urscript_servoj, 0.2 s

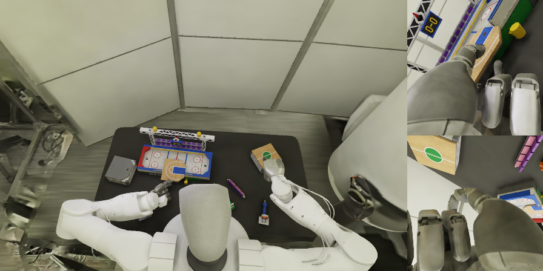R joints 107 -83 -29 123 -111 3 -32, 465 -283 215, 50 -6 -87, -86 9 -50, 0, tips -41 -88 188, -40 -90 189, -28 -73 99, -8 -77 94, 10 -84 84. L joints 87 -70 -39 117 48 -24 16, 394 200 69, 68 -72 -15, -7 13 -99, 26, tips -49 75 194, -47 109 192, -28 77 99, -7 79 94, 11 85 83. Camera -85 15 1320, 54 2 -84, 7 -100 2
servoj([1.8749, -1.4412, -0.5090, 2.1522, -1.9375, 0.0546, -0.5541]) # right
rq_move(255) # right
set_thumb([-0.041, -0.088, 0.188]) # right
set_index([-0.040, -0.090, 0.189]) # right
set_middle([-0.028, -0.073, 0.099]) # right
set_ring([-0.008, -0.077, 0.094]) # right
set_little([0.010, -0.084, 0.084]) # right
servoj([1.5113, -1.2291, -0.6774, 2.0398, 0.8377, -0.4189, 0.2826]) # left
rq_move(185) # left
set_thumb([-0.049, 0.075, 0.194]) # left
set_index([-0.047, 0.109, 0.192]) # left
set_middle([-0.028, 0.077, 0.099]) # left
set_ring([-0.007, 0.079, 0.094]) # left
set_little([0.011, 0.085, 0.083]) # left

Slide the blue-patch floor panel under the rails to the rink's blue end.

servoj([1.5999, -1.3276, -0.7507, 2.1419, 0.5708, -0.5270, 0.2148]) # left
rq_move(177) # left
set_thumb([-0.049, 0.076, 0.194]) # left
set_index([-0.047, 0.108, 0.191]) # left
